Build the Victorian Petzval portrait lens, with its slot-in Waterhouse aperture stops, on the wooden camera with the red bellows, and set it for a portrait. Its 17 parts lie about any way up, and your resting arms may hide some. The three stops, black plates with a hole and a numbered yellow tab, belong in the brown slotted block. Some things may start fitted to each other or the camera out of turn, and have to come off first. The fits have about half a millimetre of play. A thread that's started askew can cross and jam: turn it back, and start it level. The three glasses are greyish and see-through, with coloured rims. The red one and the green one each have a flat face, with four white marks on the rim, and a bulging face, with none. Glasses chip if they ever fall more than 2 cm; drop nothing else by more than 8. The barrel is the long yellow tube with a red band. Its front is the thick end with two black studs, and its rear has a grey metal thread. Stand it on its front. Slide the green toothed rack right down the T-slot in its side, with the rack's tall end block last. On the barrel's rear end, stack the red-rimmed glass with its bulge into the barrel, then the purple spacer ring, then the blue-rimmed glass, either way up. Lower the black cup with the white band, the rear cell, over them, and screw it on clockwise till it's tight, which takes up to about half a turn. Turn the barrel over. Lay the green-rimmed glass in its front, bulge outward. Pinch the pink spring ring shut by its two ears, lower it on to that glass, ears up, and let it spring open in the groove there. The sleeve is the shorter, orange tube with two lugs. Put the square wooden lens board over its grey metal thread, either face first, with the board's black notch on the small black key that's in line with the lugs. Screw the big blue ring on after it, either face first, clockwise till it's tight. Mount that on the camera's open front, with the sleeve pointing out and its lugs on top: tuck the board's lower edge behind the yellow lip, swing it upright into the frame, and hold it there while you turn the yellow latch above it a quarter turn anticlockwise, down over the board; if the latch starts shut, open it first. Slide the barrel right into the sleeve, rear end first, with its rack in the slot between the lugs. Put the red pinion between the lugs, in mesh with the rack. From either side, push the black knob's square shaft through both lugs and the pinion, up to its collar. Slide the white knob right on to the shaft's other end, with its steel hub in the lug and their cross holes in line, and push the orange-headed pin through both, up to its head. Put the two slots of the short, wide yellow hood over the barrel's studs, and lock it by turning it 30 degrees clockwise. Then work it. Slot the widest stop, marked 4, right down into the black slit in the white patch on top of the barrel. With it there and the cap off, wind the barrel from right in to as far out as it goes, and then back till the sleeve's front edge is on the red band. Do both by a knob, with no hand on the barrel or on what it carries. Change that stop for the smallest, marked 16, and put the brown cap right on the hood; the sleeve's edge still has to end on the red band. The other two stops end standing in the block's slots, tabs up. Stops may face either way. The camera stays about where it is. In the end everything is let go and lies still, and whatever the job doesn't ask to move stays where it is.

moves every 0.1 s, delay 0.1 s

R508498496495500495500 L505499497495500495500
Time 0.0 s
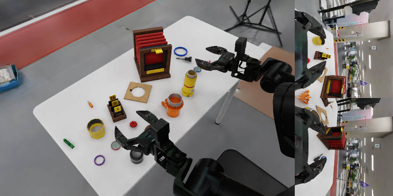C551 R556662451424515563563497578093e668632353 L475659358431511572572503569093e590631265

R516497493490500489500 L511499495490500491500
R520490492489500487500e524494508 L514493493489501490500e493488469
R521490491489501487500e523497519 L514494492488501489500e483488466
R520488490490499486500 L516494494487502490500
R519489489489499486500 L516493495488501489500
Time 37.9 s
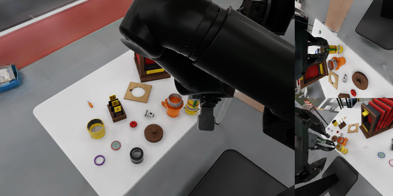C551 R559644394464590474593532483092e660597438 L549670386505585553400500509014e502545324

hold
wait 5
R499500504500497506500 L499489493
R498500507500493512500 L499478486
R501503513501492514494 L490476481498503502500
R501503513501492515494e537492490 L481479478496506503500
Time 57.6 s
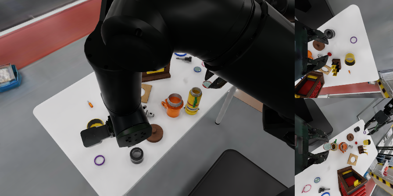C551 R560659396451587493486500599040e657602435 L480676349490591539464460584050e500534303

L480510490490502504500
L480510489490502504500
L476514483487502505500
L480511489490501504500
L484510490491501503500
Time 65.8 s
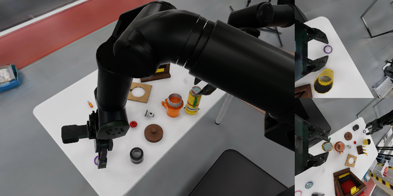C551 R550666394450587493485499599050e648604434 L452698332475597493473500596055e499555321

L499508499
L499505500e497505495
L500502500e498502494
L499500500500500500460
L500500500500500500460
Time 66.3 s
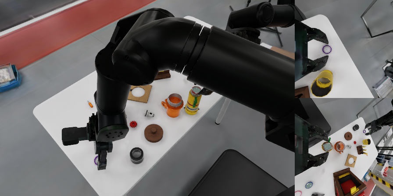C551 R550666394450587493485499599050e648604434 L452700331475597493473500596051e498558320

L500500499500500500460
L500501499500500500462
L499500499500500500462
L499500499500500500462
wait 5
R506490500 L501487500
R512479501 L502474500
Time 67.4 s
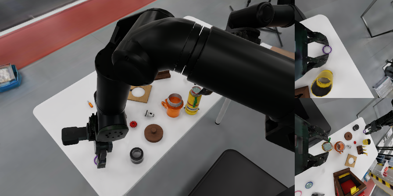C551 R550666394451587493485500599050e649604435 L452700331476597493473500596039e499557320

R514479510 L510472508500503500490
R514485517 L520477516500505501490
R514489516 L524483517500505500490
R510500521500499500500 L527486518501505500490
R508511527500498500500 L528487520501505500490
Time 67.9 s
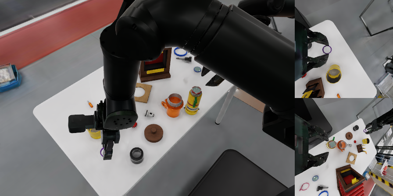C551 R556658399450586493485499599050e656598438 L460689336475597494479500598039e501546322

R510517532 L532488521500505500490e506486502
R508511518 L518492514500503500490e500492495
R507511518500499499500 L521493514501504499490
R507514524 L525491516500505500490
R511518530500499499500 L532489521500506500490
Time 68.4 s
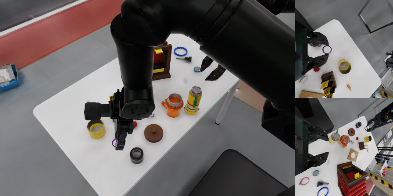C551 R559663412450586492482499598050e663594438 L472685344474597496486501599039e504540324

R509512517 L519492514501504500490e500495496
R509512517 L519492514501504500490e497496492
R508515523499499500500 L525491516500503500490
R511519530 L533489522501506499490
R509513517 L520493514501504500490
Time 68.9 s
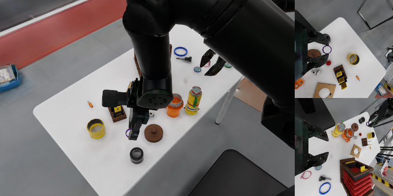C551 R562670425450586491480499598050e669591438 L484681352474597498494500600039e506537325

R508513517499499499500 L519493513500504500490e499499497
R508515523 L525490516500505500490e499499497
R512519532500499498500 L534490521501505499490
R508512519 L521493513500503500490
R507511519 L520493513500504500490
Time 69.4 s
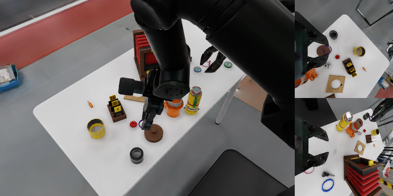C551 R565676437451587489478500598050e672589438 L496677360474597501502500600039e508535327

R507513524500499500500 L524491515500505500490e500501501
R511517532 L531489520500506500490e500502501
R508512519500499499500 L522493513501503499490
R507512519500499499505 L523494513500504499490
R507514524500499500505 L525491515500505500490
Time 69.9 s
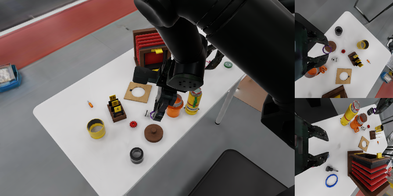C551 R568682448451587488476500597051e672589438 L507673367474597502509500600039e509535329

R510517531500499500500 L532489521501507500490e503503507
R507511518 L519493512500504500490e496507500
R505509514 L522495512500503499490
R503509514 L526492515500504500490
R506512519500499499500 L533489520500506500490
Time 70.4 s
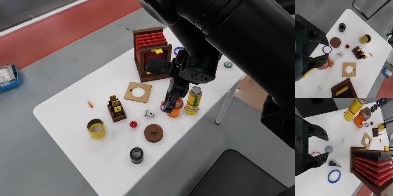C551 R570687459451586488475500597055e671590438 L518669374474596504517500599039e511536332

R505508512 L520493511500504500490e499508503
R502503504e500505498 L520493512500504500490e496510502
Re502505497 L527493513500504499490
R501501497 L534490521501506499490
R501502497 L520494512500504500490
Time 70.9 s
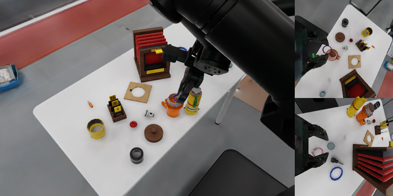C551 R571690463452587488474499597055e669592438 L530664382475596507525500597039e513537336

R501501498 L520494513500504500490e501509506
R501501498 L522492514500504500490e501511507
R501501498 L526493515501504499490
R502502498 L520494512500504500490
R501501498 L512496507
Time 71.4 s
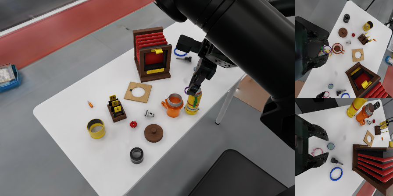C551 R571690463452587488474499597055e669592438 L541661389475596509532500595039e516540341

R501501499 L509496506e497510501
L510496506500501500490e496511501
L512498505
L508498504500502500490
L507498504
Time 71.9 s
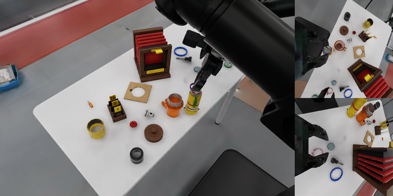C551 R571690463452587487474500597055e669592438 L546659392475596509534500594039e517542343

L506498504
L506497505500501500490
L506498504e500505501
L505498502e498505500
L503500500
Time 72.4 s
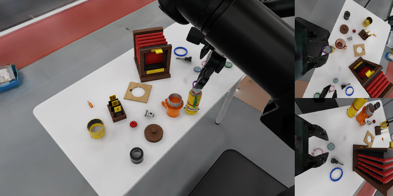C551 R572690463452587487474500597055e669592438 L549658394475596509536500593039e518543344

hold
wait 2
L500503500
L501506500500499500490
L501507500
L501508500500498499490
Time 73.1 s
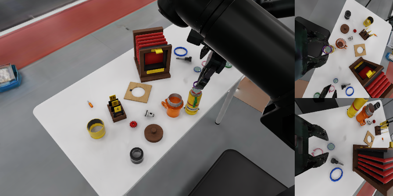C551 R572690463452587487474500597055e669592438 L549659394475596509536500593039e518545345

L500508501
L500508500499498500490
L500505500
L501502499
hold
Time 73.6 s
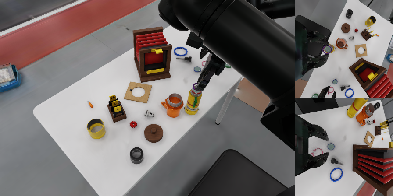C551 R572690463452587487474500597055e669592438 L550662395476597509533500594040e518547346

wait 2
L499502499
L499503499
L498504499
L498504500501501500490
L499502501
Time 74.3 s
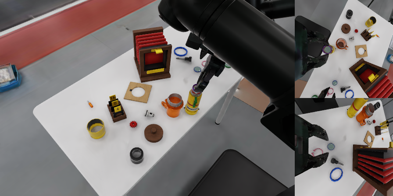C551 R572690463452587487474500597055e669592438 L549663394475597508533500594040e518548346

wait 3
L500501500
L500502500499500499490
L500503500
L498502500
L499502499
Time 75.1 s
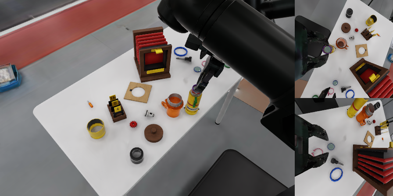C551 R572690463452587487474500597055e669592438 L549664394476597508534500594040e518548346

L500502500
L500502500
L500500500
hold
L500499500
L500498500
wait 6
L500500500500500500514
L500500500500500500512
L500500500500500500509
hold
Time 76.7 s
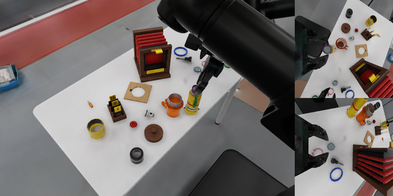C551 R572690463452587487474500597055e669593438 L549664394476597508534501594048e518548346

hold
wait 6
R495508499 L503488499
R492514498 L505479498
R493512497 L504481501
R496510498 L503485500
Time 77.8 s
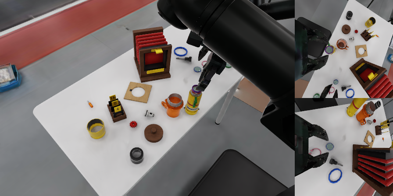C551 R569693462452587487474500596055e667594437 L550659393476597508534501594049e518545345

R496508500 L503486499
R496508499 L503486500
R497507499 L502489501
R497506499 L502491501
R499504500 L501494500
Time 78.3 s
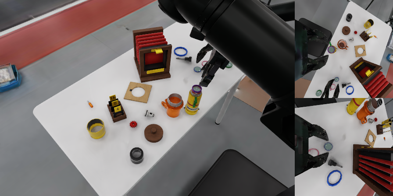C551 R568696462452587487474500596055e664597437 L552653393476597508534501594049e518542344

R498504500 L500498500e497504498
R497506499 Le496506499
R496507498
R497507499
R499504500
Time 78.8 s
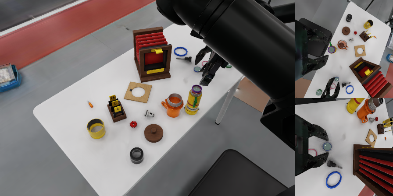C551 R566699461452587487474500596055e663598436 L552652393476597508534501594049e517542343

hold
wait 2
R500502500
R500503500
R500503500
R500503500
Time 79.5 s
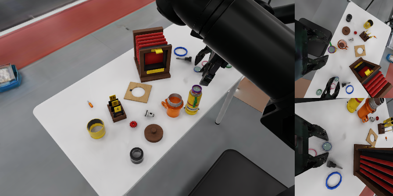C551 R566700461452587487474500597055e662599436 L552652393476597508534501594049e517542343

R500504500
R500504500
R500503499
R500503499
R500504499
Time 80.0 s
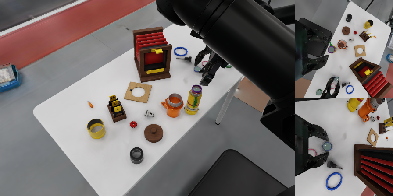C551 R566701461452587487474500597055e662600436 L552652393476597508534501594049e517542343

R500500500
R500500500
hold
hold
R501497499
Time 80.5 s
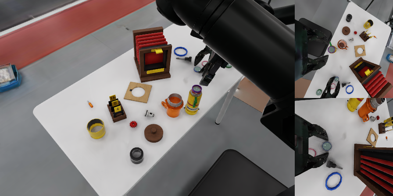C551 R566701461451586487474500597056e661600436 L552652393476597508534501594049e517542343

R502493499500501500500
R501494500
R500497501
R500499500500501500460
R500499500500501500460
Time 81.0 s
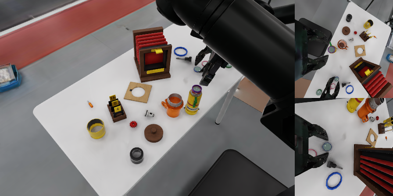C551 R566700461452587487475500597052e662599436 L552652393476597508534501594049e517542343

R500499501500500500460
R500499501500500500461
R500499501500500500461
R500499501500500500461
hold
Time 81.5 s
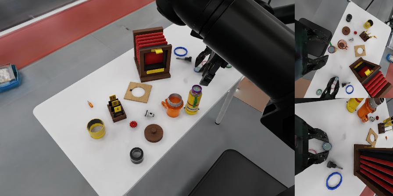C551 R566700461452587487475500597040e663598436 L552652393476597508534501594049e516542342

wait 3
R499487501 L490505492500498499500
R499474500 L481510483500497498500
R496470491500498501490 L475514476499496497505
R494473482500495501490 L475514475499496497505
R494476477500495501490 L474514476499496498500e486496479
R494478474500494501490 L475514475499496497500e489493479
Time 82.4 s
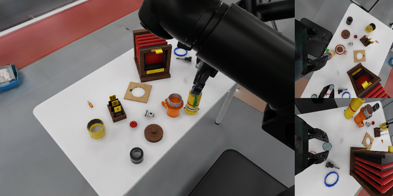C551 R566690456453587485472501596040e666594438 L542657384480598507528499596053e509544333

R494480471500493501490 L473513476499496498500
R494480469500493501490 L472513476499495498500
R495480469500494500490 L474513476499496497505
R494480469501494500490 L473513476499496497505e493491480
R493480469501493501490 L473513476499495498500e497488483
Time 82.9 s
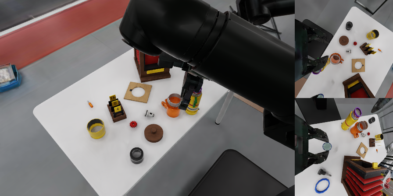C551 R564680441455587480461501592040e668591439 L530664372485599504522499598056e502542321

R494480469500493501490 L470512477499495499500
R495481469500493500490 L472513476499495498500
R494481469500493501490 L472513476500495498500
R493480468500493501490e496503500 L472513477500495498505e499491486
R494480467500493500490e493504500 L472513476499495497505e502488491
